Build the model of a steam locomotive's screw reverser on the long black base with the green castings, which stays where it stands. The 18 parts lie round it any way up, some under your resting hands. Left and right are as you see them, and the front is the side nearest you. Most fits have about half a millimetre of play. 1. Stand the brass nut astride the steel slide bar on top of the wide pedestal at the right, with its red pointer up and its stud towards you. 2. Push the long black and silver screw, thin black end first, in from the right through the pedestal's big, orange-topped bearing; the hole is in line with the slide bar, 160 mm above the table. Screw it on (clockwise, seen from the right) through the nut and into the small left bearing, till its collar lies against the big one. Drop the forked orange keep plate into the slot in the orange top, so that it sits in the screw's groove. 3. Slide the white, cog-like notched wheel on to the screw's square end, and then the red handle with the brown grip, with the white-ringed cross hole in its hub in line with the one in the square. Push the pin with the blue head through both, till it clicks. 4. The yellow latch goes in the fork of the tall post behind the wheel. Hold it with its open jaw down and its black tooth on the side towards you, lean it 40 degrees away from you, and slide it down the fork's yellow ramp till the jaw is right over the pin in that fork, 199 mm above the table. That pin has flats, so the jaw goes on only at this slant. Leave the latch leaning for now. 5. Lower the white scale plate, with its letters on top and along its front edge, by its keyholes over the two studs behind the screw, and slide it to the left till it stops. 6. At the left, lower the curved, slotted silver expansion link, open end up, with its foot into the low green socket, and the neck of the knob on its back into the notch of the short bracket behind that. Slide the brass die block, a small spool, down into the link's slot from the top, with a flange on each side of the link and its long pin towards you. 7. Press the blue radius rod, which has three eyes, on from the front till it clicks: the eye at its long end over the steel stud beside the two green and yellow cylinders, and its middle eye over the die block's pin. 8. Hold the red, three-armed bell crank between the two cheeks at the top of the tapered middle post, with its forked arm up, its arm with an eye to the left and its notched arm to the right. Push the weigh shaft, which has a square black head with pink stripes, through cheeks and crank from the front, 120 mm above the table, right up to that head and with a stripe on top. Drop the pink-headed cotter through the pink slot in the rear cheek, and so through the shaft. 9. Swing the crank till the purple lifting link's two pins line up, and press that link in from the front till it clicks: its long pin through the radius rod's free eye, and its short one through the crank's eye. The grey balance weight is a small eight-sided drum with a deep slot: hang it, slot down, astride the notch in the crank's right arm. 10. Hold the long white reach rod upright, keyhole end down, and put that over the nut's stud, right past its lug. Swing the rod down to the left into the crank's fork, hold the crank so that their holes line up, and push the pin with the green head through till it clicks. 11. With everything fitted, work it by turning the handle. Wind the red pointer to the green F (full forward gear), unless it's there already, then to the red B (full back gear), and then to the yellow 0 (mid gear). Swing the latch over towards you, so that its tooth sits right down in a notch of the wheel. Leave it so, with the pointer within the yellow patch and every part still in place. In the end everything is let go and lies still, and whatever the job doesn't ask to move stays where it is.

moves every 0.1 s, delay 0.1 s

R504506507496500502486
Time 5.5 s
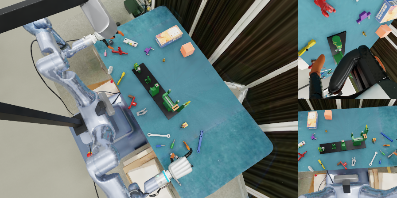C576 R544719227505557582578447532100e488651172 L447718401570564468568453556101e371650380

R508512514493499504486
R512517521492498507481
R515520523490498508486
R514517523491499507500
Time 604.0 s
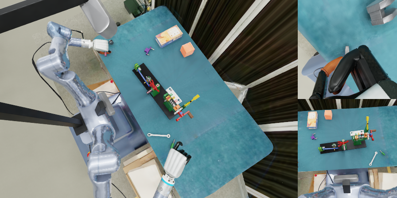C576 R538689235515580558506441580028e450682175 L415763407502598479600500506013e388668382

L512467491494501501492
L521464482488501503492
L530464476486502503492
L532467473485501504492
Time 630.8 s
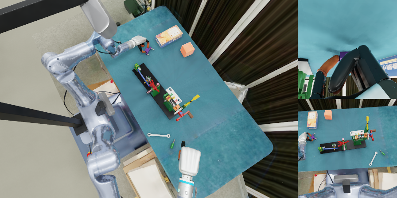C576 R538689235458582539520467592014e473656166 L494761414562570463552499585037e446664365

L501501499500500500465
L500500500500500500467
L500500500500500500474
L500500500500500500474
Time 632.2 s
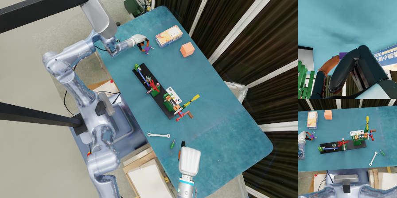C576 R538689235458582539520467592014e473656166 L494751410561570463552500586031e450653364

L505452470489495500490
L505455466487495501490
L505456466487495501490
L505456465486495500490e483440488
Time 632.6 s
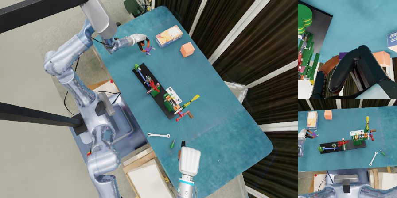C576 R538689235458582539520467592015e473656166 L496733397562565456546515587031e451628359

L505457464485494500490e477443486
L505457463485494501490
L505458461485494501490
L504460460484494501490
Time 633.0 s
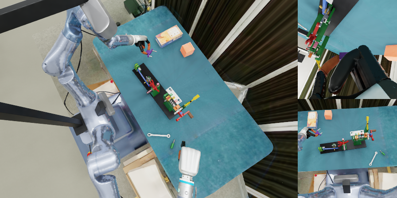C576 R538689235458582539520467592015e473656166 L497716381564556448539535585031e444606351

L504462459484494501490
L505463457484494501490
L505465456483494501490
L506466455482494501490
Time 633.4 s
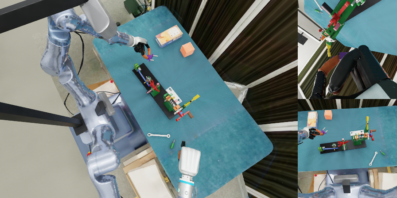C576 R538689235458582539520467592015e473656166 L498701363568545442530555578031e436592336

L505467455483494502490
L504474461485495502490e492494468
L502481466488496502490
L503483469488495501490
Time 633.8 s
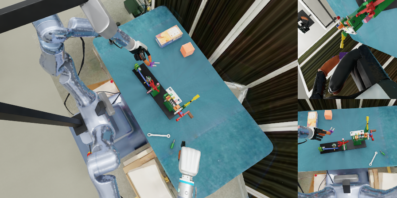C576 R538689235458582539520467592015e473656166 L500689346573532439522573565031e431588323

L503484468488497501490
L503484469488496501490
L503485470489496501490
L502488472491497501490
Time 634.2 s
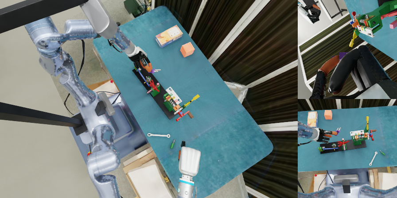C576 R538689235458582539520467592015e473656166 L501683333576523439517584552031e429587318

L502491475492498501490
L502493479494498501490
L502494483495498501490
L501496487496499500490
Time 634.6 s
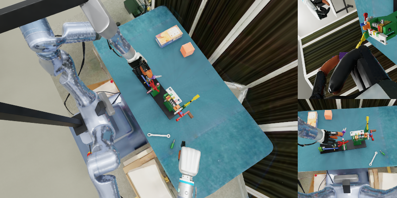C576 R538689235458582539520467592015e473656166 L502679323578517440513589543031e427587315

L501497490
L501498491
L501499492
L500500493499500501490e498498503
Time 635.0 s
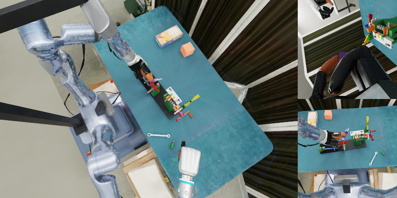C576 R538689235458582539520467592015e473656166 L503678319579516440513590541031e426587313

L500499493e497498504
L501498494
L501498496
L501499498
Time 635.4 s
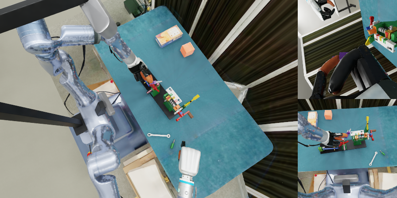C576 R538689235458582539520467592015e473656166 L503678316579516440513591540031e425586313

hold
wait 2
R497499511500500501505
R494497522501499501500
R491496529501496503505
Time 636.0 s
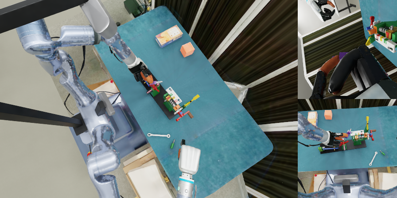C576 R537688238458582539520467592015e473655166 L503678315579516440513591540031e425586313

R491496532501495504505
R491496533501495503500
R491496533501495504505
R491495534501494505505
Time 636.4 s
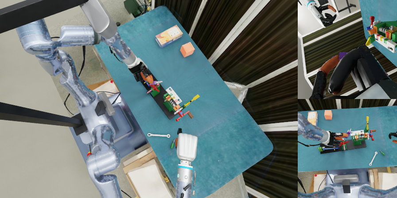C576 R534686251451578537516466593017e477655167 L503678315579516440513591540031e425586313

R490495534501494504500
R494497521500496502500
R494498521500496502505
R492497529501495504505e518505511
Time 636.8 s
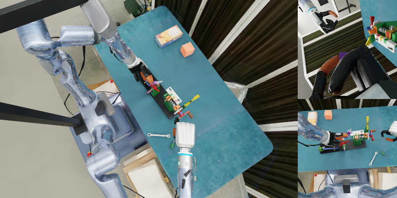C576 R531684262444575535511466593019e484654170 L503678315579516440513591540031e425586313

R490495535501494504500e522506514
R494498522501496502500
R494498521501496502505
R492497529501496504505
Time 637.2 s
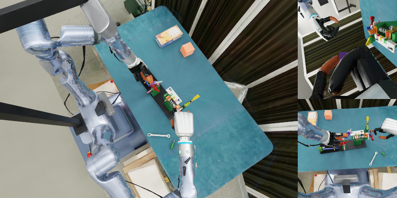C576 R527683273438572532507465593020e491656175 L503678315579516440513591540031e425586313

R490495535501494505500
R493498521500496503500
R495498521501497502500
R493497529501496504500
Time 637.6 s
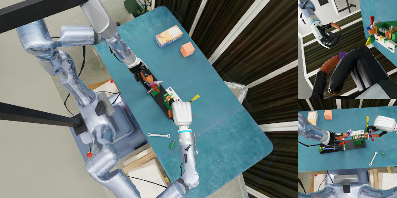C576 R524681284432568529503464593021e498656180 L503678315579516440513591540031e425586313

R490495535501494505500
R495498521501496502500
R494498521501496502500
R492497529501496504500
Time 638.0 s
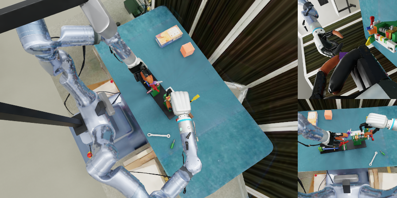C576 R522679295427564525499462593021e505656188 L503678315579516440513591540031e425586313

R489495535501494504500
R495498521500496503500
R493500518500498502500
R491501520500499502500
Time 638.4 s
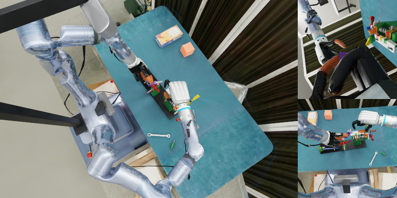C576 R519677306423560521495461592021e511656197 L503678315579516440513591540031e425586313

R490500520501498501500
R492500517501498501500
R494501513
R494504508
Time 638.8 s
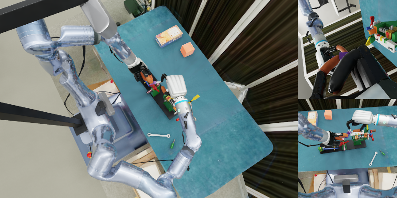C576 R515677313422559520494460591021e513657201 L503678315579516440513591540031e425586313

R494505504
R493505503
R494505502
R494506502
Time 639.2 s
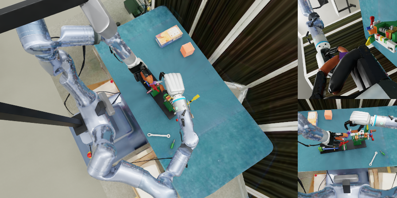C576 R513678315422559520494460591021e513658202 L503678315579516440513591540031e425586313

R495506502
R496505502
R498503501
hold
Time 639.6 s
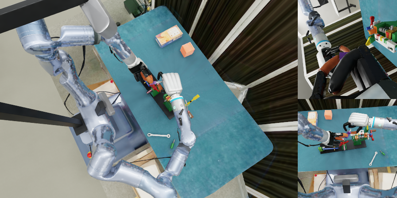C576 R511680316422559520494460591021e513659202 L503678315579516440513591540031e425586313

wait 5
R498502500
R496503501
R495503501
R496502501
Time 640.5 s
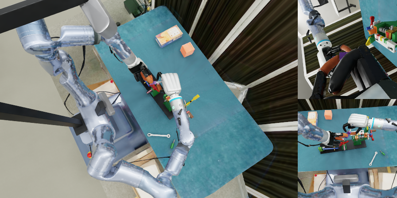C576 R510681316421558520494460591021e513659202 L503678315579516440513591540031e425586313

R497502501
R498502501
hold
hold
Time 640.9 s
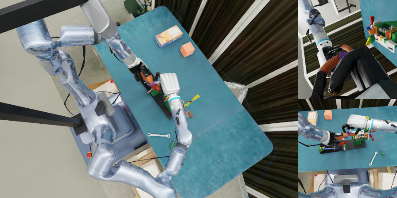C576 R509682317421558520494460591021e513660202 L503678315579516440513591540031e425586313

hold
hold
R499501500500500500492
R498502500500500500492
R499501500500499500481
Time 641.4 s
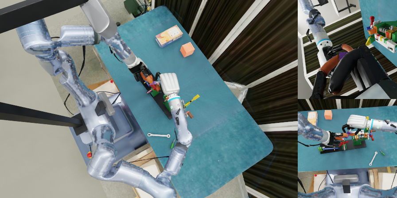C576 R509682317421558520494460591021e513660202 L503678315579516440513591540031e425586313

R500500500500500500484
R501500500500500500490
R501500500500500500490
R501500500500500500490
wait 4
L500500500499500500514
L500500500499500500514
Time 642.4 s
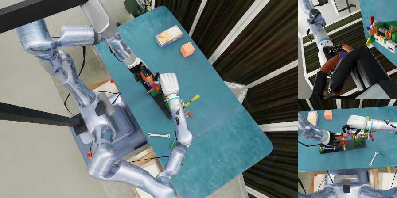C576 R508682317421558520494460591014e513660202 L503678315579516440513591540031e425586313

L500500500500500500510
hold
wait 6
L496498506
L494496511
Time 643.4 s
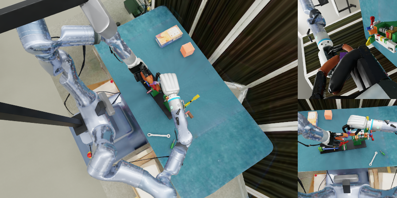C576 R509682317421558520494460592014e513660202 L503677316578516440513591540033e425586314

L494495512
L495496510
L496497508
L497498507
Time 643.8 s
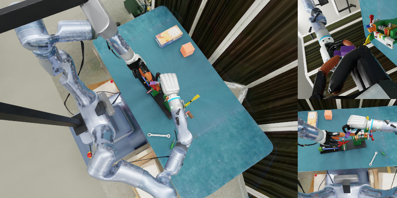C576 R509682317421558520494460592014e513660202 L501676320578516440513591540033e424585316

L497498507
L497498507e495497511
L497497507e494497511
L498498504
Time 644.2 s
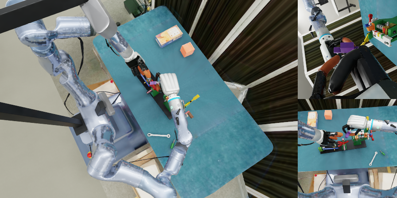C576 R509682317421558520494460592014e513660202 L499675322579516440512591540033e423584319

hold
hold
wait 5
L495498509
L490496517
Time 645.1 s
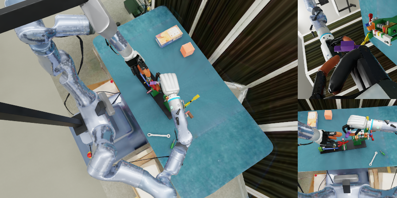C576 R509682317421558520494460591014e513661201 L499675324578516440513591540033e421584321

R499503502501503499490 L485495525
R499507503502506499490 L482495529
R500509501501506500490 L485496525
R502510502502508499490 L485495525
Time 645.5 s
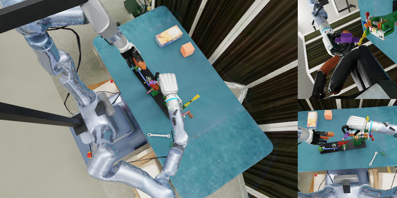C576 R508683318423559525497458591014e511662200 L493673334578516440513591540033e418583327

R501511503503510498490 L483494528
R500512502503510499490 L484494529
R501510502503509499490 L484494528
R501509502502507499490 L483493529
